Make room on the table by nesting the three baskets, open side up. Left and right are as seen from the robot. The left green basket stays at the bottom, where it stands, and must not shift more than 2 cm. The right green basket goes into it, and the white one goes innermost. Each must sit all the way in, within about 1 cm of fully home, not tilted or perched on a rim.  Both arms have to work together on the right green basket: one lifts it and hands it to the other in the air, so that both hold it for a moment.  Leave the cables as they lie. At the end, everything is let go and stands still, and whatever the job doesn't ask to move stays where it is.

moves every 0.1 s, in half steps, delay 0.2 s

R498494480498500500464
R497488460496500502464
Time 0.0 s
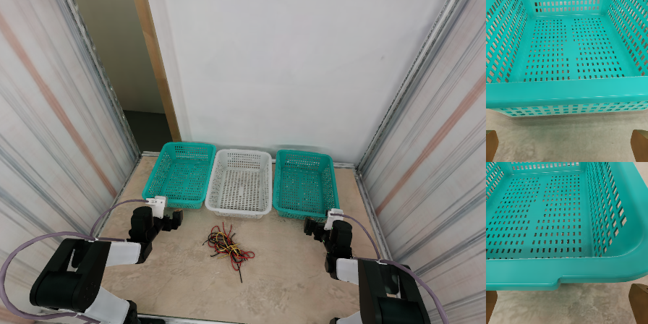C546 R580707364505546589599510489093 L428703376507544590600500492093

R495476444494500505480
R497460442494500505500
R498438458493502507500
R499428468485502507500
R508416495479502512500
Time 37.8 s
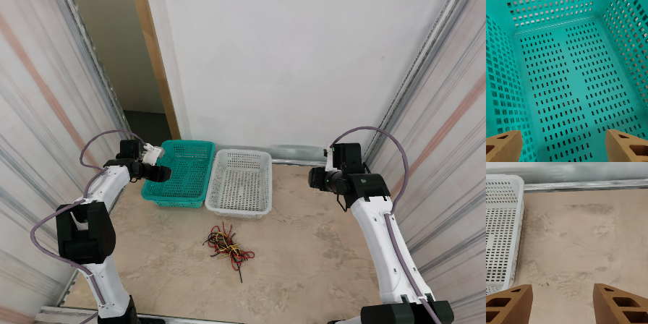C546 R565647368498571570599509494041 L422681406526574563594495467057

L579468439505542516500
L567472442505538514500
L569472440505538516500
L571472436506540518500
L559472443505536516500
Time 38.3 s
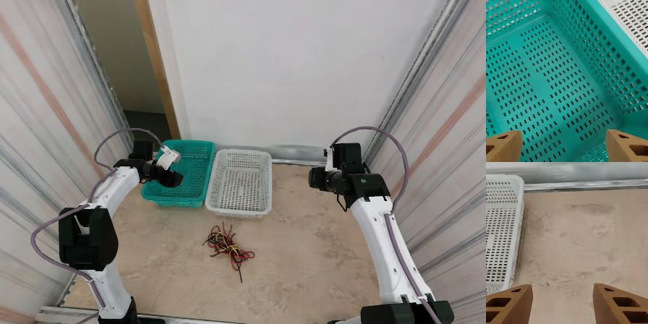C546 R565647368498571570599509494041 L436680400534575557584503446057

L565474440506538518500
L563478438504538520500
L549476445506532518500
L557474443506536518500
L559470443508536519500
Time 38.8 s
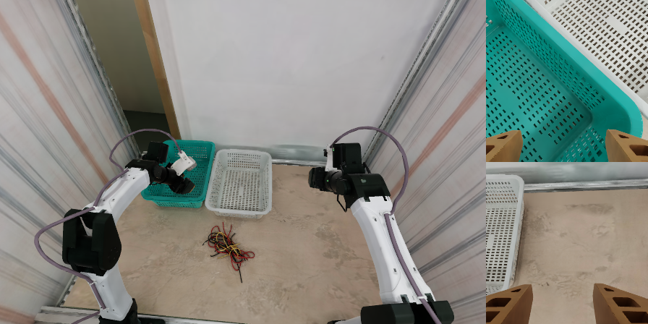C546 R565647368498571570599509494041 L450680392539579548570509429057

L548466450510532517500
L556466449510536517500
L556464451512538517500
L547464458511532515500
L554474453509534515500
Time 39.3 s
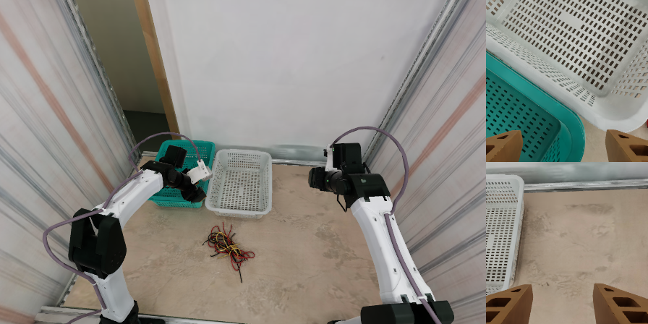C546 R565647368498571570599509494041 L463682384541583539552514416057

L556482451508536517500
L547484458506532518500
L552494457506534518500
L552508457502536520500
L543518460500532520500
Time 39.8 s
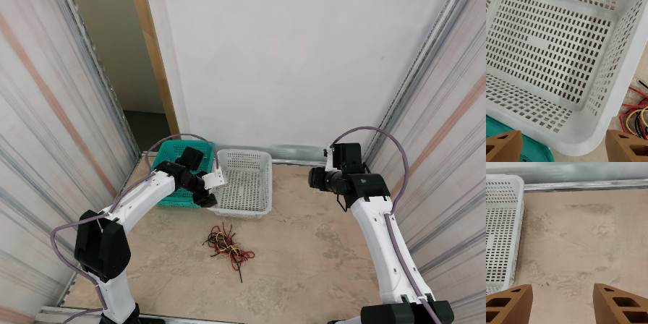C546 R565647368498571570599509494041 L476679377543584534532521408057

L543518460500532520500
L533514465500528518500
L529508469501526516500
L526508472501522514500
L514506475499516512500
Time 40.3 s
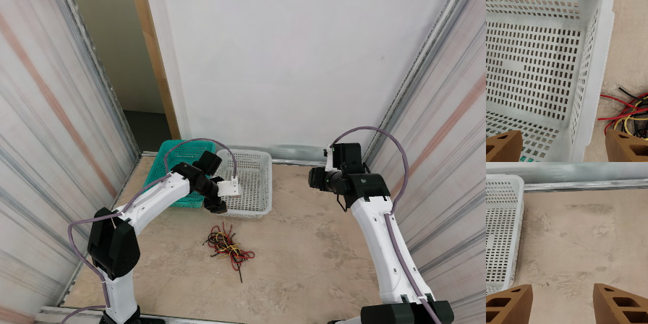C546 R565647368498571570599509494041 L487682372541587527513524404057

L510504479499514512500
L506504481499514510500
L506504481499514510500
L506504479499514510500
L508504479499514510500
